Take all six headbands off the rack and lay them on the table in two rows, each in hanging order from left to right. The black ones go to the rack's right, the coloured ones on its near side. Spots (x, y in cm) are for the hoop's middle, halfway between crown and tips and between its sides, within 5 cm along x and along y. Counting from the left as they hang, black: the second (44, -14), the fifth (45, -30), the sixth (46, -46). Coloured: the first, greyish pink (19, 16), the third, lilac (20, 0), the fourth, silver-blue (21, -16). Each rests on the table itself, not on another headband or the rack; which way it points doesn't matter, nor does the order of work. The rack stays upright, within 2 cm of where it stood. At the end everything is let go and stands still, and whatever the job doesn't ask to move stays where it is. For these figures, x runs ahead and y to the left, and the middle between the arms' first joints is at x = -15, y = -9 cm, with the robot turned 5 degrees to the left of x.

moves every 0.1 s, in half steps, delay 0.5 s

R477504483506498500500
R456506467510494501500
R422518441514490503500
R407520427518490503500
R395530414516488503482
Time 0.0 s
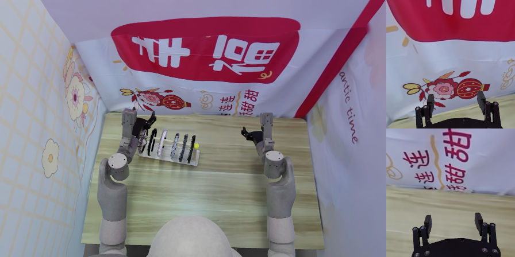C565 R556773380492558581599500510071e569765252 L446742384519527594598502480071e423766255

R397528414518488503482
R397528414518486505475
R397528414516486505484
R399528414518488505479
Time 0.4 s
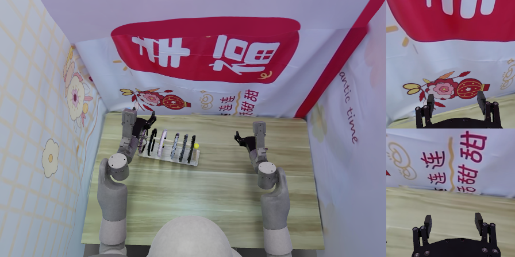C565 R543773371487547587599499515071e567767238 L446742384519527594598502480071e423766255

R397526416518488507486
R397532418516488507492
R397530422516488505500
R414526439512490505500
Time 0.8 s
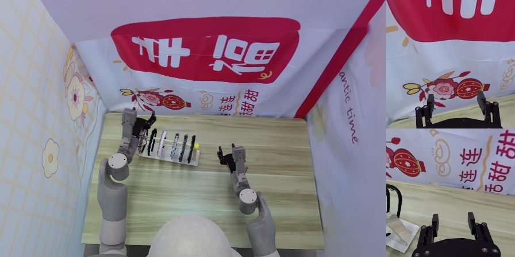C565 R525776357479534592597498523045e564766221 L446742384519527594598502480071e423766255

R433520454508492506500
R467510478504496502500
R490506493
hold
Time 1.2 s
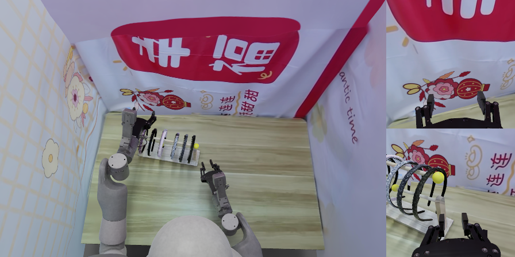C565 R501780339469516594595497532028e563763208 L446742384519527594598502480071e423766255

hold
R491502517
R480504533
R475502552
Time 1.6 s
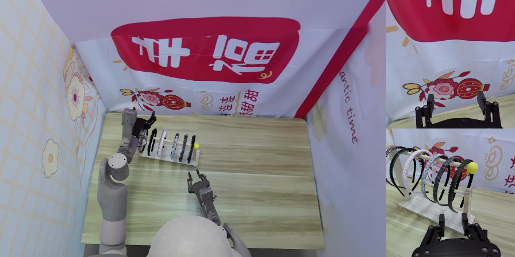C565 R493782333465512593594498535028e561762207 L446742384519527594598502480071e423766255

R474502562500500498500
R479500555e490520563
R483498545e501514556
R489500525502498500472
R496498508500500500472
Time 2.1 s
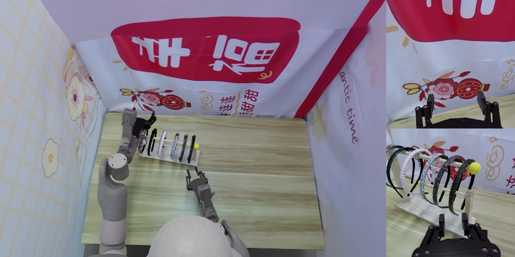C565 R490784339466512593594497535028e559765211 L446742384519527594598502480071e423766255

R498500500500500500485
R498500500500500500493
R498498500500500500493
R498498500500500500493
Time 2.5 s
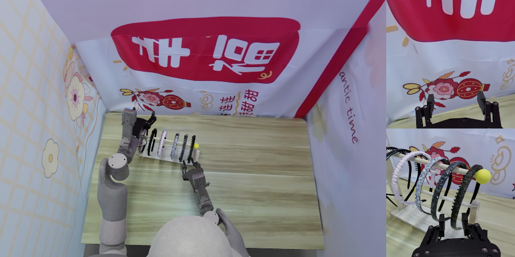C565 R487784347466512593594497535015e556767220 L446742384519527594598502480071e423766255

R500476506
R501452512
R501438510
R502440506e517502515
R502450500e521500517
R500456498
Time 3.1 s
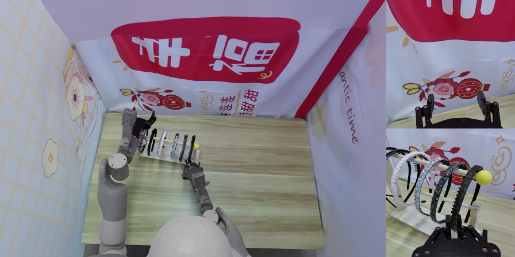C565 R487784348466513593594497534008e556768221 L446742384519527594598502480071e423766255

R500460496
R500458496
R498456494
R498454492e511500511
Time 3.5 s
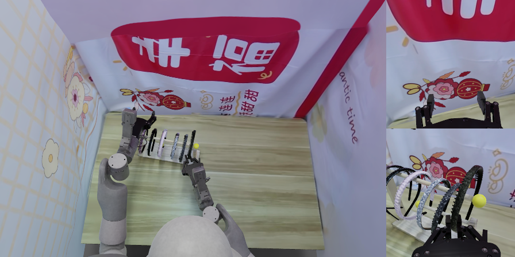C565 R487773349467513593594497534008e557768222 L446742384519527594598502480071e423766255

R500470494e511500509
R500490498
hold
hold
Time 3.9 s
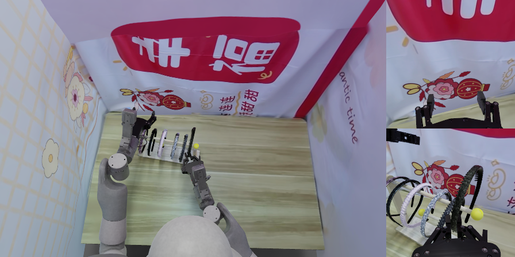C565 R487764348466513593594497534008e559768224 L446742384519527594598502480071e423766255

R530500494
R559500488
R600504492498506508493
R622510497495512516493
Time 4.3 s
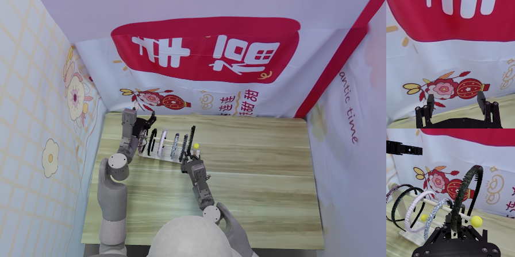C565 R486760347466512593594497534008e560768224 L446742384519527594598502480071e423766255

R623518509491522525493
R611520517490528535493
R604522524490532541493
R600526526491532543493
R598526526495532542493
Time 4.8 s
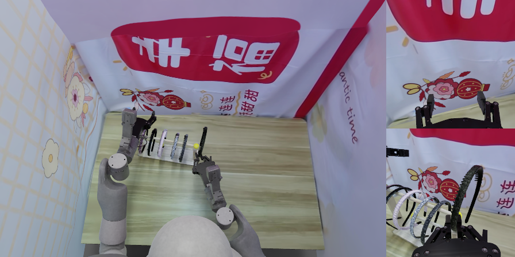C565 R504760346469511594595504531008e566765218 L446742384519527594598502480071e423766255

R598526528497532542493
R596528528499532544493
R596524528503532544493e483508519
R596526530505532544493e496510526
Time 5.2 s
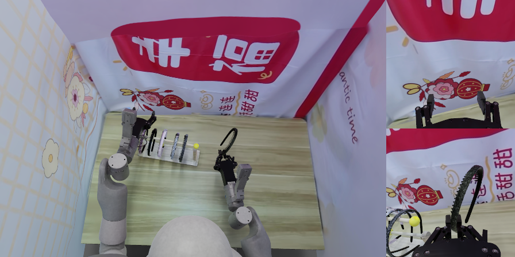C565 R526764351486511598594534510008e563764211 L446742384519527594598502480071e423766255

R598526530504530540493
R598526530506530540493
R598524530511532541493e494512538
R596528528513532541493e507510544
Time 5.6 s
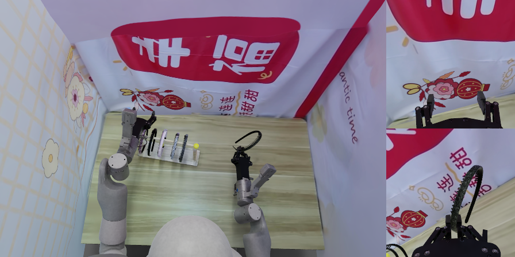C565 R545769357506510599577563489008e555765212 L446742384519527594598502480071e423766255

R598528530514528537493
R600530530516528537493
R600534528516532537493
R596540526518530537493e508506562
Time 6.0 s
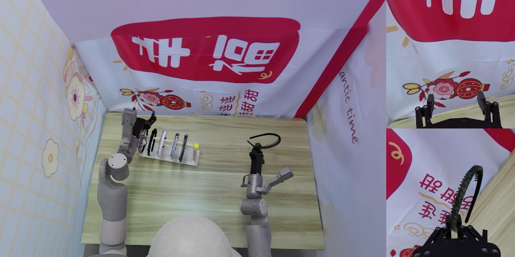C565 R563774362522510597554582479008e552767217 L446742384519527594598502480071e423766255

R594544528520528537493e520502563
R576544524515520523493
R553544517511516515493
R525542509505508510493
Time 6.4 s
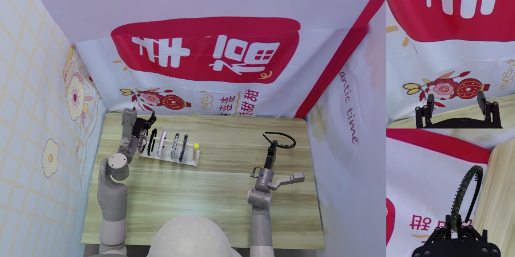C565 R586783368542509590519596481008e552769228 L446742384519527594598502480071e423766255

R506532506e525498513
R502518502500500500524e528498502
R504504500500500496524
R504500500500502500518
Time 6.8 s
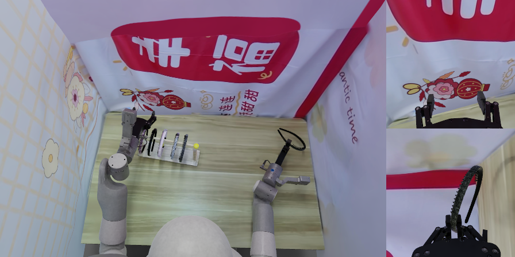C565 R601792372554508584497600492008e552770238 L446742384519527594598502480071e423766255

hold
hold
hold
hold
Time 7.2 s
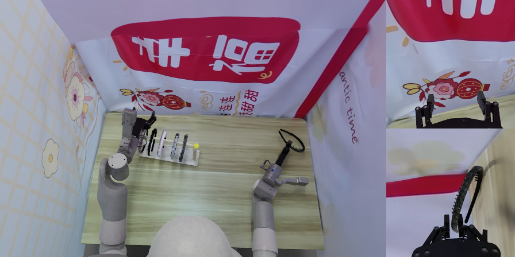C565 R602796372555508583496600493028e554769241 L446742384519527594598502480071e423766255

R496516494488500507500
R493532488479500515500
R493530488471498518500
R497530490465500520500e542496497
R495514486467500520500e546494499
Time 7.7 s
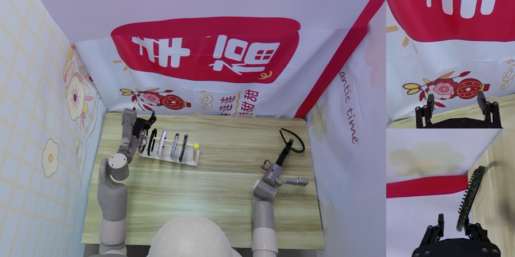C565 R602797373555509583495600493031e554769241 L446742384519527594598502480071e423766255

R489504483469498518500
R484496475483500511500
R482490471494500504500
R489502479
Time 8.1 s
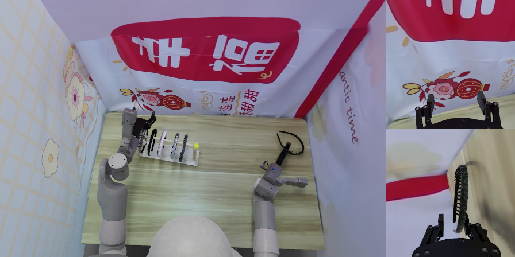C565 R600806370552536578480593471031e557769240 L446742384519527594598502480071e423766255

R498502492
hold
hold
R483482489498494494500
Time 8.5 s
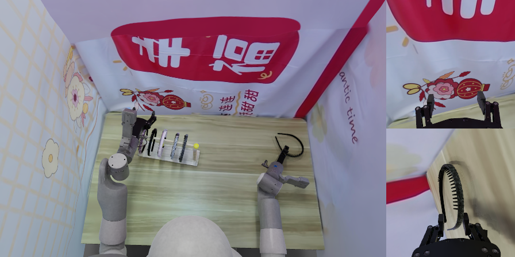C565 R598806366548551572472586458031e562769239 L446742384519527594598502480071e423766255

R465464478495488490500
R436462472491476481500
R416466469488466471500
R404474470486460469500
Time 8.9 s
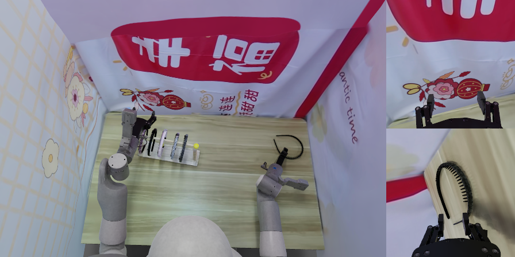C565 R597806364547552571471586457031e562768236 L446742384519527594598502480071e423766255

R404480470486460467500
R406482472488460467500
R404486472488460467500
R406486472490460465500e517492483
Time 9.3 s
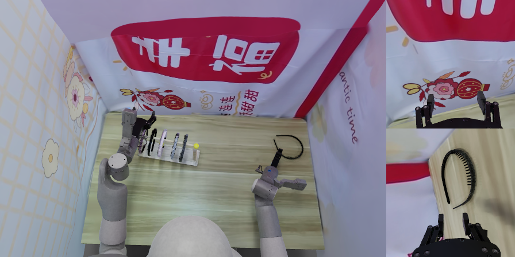C565 R587799360544550575486586450031e565768232 L446742384519527594598502480071e423766255

R404486472492460466500e511494487
R402488470492462466500
R402488472494462464500
R402486476496462464500
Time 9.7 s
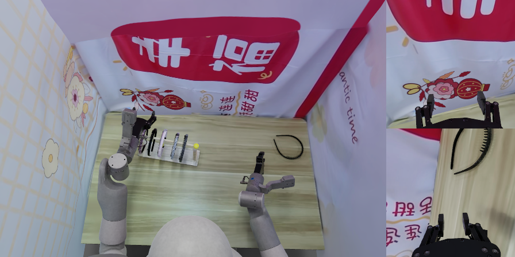C565 R564794354532548582527578443031e572765226 L446742384519527594598502480071e423766255

R402484478496462464500
R400484478498462466500
R401482480500462466500
R399484482502464464500e477510517
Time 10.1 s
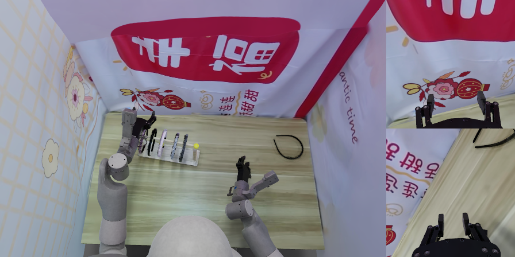C565 R544791348520546587561563452031e575764225 L446742384519527594598502480071e423766255

R397482484504464464500e467514518
R391488483502464466500
R393484486504466466500
R389482493506468466500
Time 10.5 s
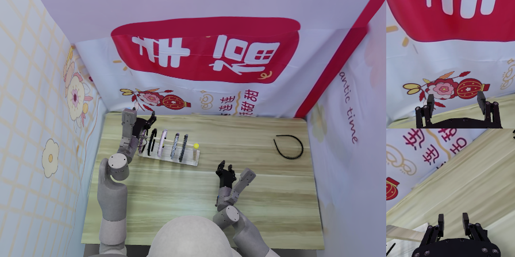C565 R523788343508544589586542472031e575764228 L446742384519527594598502480071e423766255

R388480499506468466500e446512539
R406482504506474474500e450510529
R424486503505480482500
R460494502503490490500
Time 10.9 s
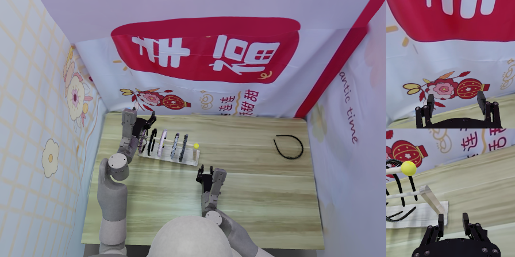C565 R501785339496542591599516497031e570767234 L446742384519527594598502480071e423766255

R488494505
hold
hold
hold
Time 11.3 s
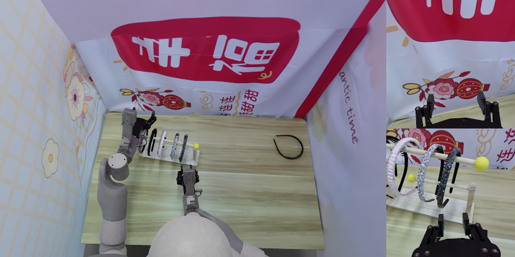C565 R482783339487540591599495517031e562768241 L446742384519527594598502480071e423766255

R497504512
R493510524500500502500
R494512536
R495516542
R494512538
R496510530
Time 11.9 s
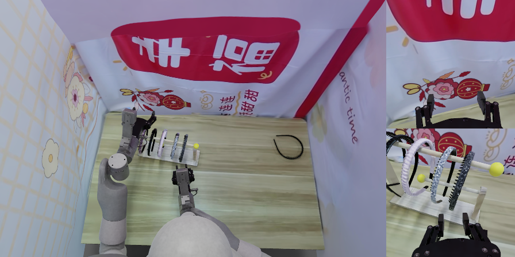C565 R480783340486539591598494518031e560769243 L446742384519527594598502480071e423766255

R499504516500500502469
R502500506500500502469
R502500502500500500482
R502500502500502500492
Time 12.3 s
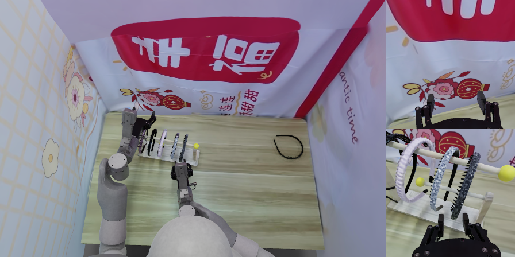C565 R479786347486539591598495518031e558768247 L446742384519527594598502480071e423766255

R502500502500502500492
R502500502500500500492
R504478500
R506456498
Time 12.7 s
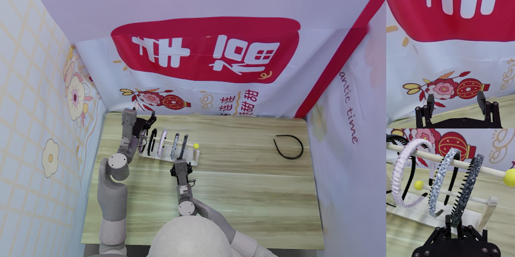C565 R478786349485539591598496518009e557768248 L446742384519527594598502480071e423766255

R504446496
R502448494
R500454494
R500460494
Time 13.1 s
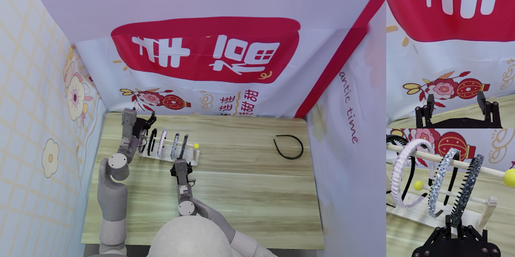C565 R479785349485539591598495518009e557768248 L446742384519527594598502480071e423766255

R500460496
R500458496
R502456500
R504456504
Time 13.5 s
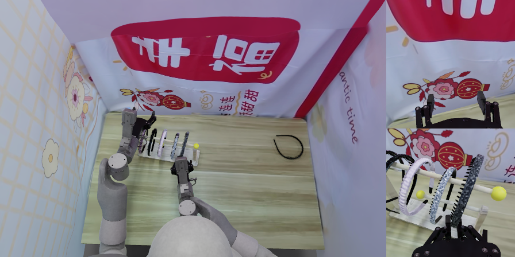C565 R479775348486539591598495518009e556768248 L446742384519527594598502480071e423766255

R502472504
R500488502
hold
hold
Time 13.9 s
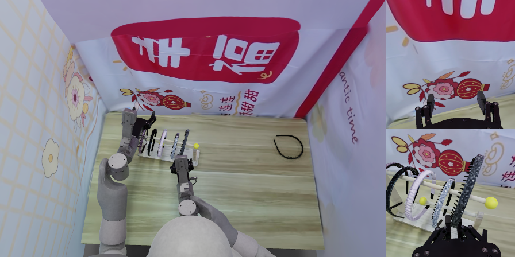C565 R480767347485539591598495518009e555768249 L446742384519527594598502480071e423766255

R528498494
R558498491
R599506484
R623508479500502500492
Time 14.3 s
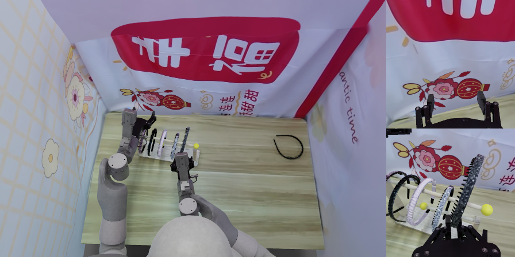C565 R480764347485539591598496518009e555768249 L446742384519527594598502480071e423766255

R618514497499514520492e580484431
R601522516498524536492e542490429
R584530525499526544492
R572530530499526546492
R568536532499528544492
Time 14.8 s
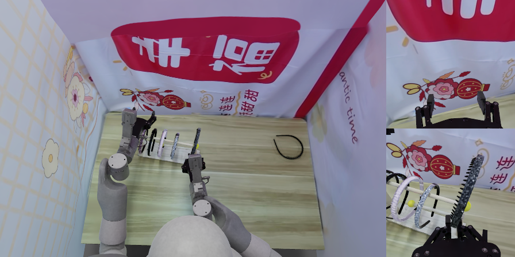C565 R497763345485538591598497517008e566767243 L446742384519527594598502480071e423766255

R564534532501528546492
R560536532501524548492
R562536534503524548492
R564538534505526548492
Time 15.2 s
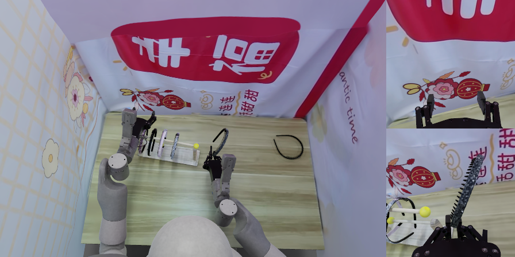C565 R515766350489534594596529500008e574765232 L446742384519527594598502480071e423766255

R562540534503524550492e453510483
R562542534505522550492
R566542534507524550492
R566546532505524548492
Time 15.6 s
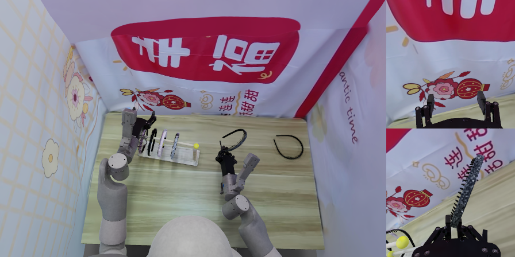C565 R528771358496528596578561485008e570766226 L446742384519527594598502480071e423766255

R566544534507522548492
R566548534509520548492e485506523
R566556534509520548492e494504530
R552558527508514534492
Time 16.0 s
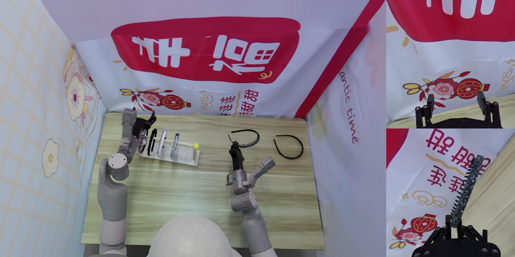C565 R541779366502523597546586479008e562768224 L446742384519527594598502480071e423766255

R537558518505510522492
R515548509501504510492
R502534504e515500511
R498516502500500500523e518498507
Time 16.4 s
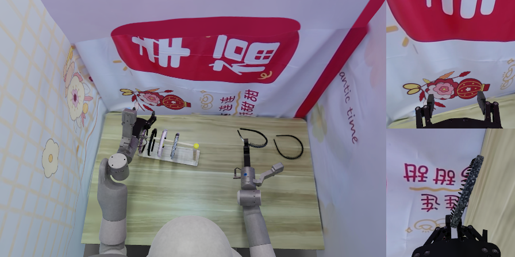C565 R554789373508519598508598481008e557769228 L446742384519527594598502480071e423766255

R500506500500498498523
R500502500500500500518
hold
hold
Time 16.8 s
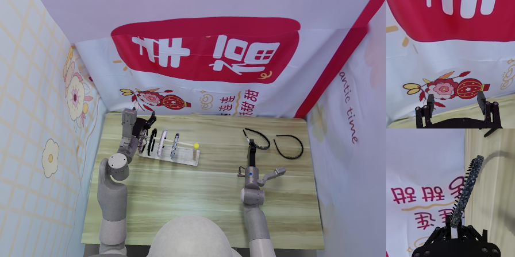C565 R559798375511517598498599483008e556769231 L446742384519527594598502480071e423766255

hold
hold
R498516494488500503500
R497530490476500503500
